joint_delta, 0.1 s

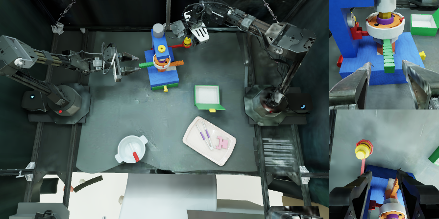R joints -39 15 -7 6 78 -64, 261 -109 153, -5 10 -99, -91 -42 0, 41. L joints 41 -6 68 37 -52 -16, 153 138 129, 19 -95 -25, -98 -20 -1, 41. Camera -300 20 983, 27 -1 -96, 1 -100 1

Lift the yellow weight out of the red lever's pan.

R470530471522487489501 L500500500500500500499
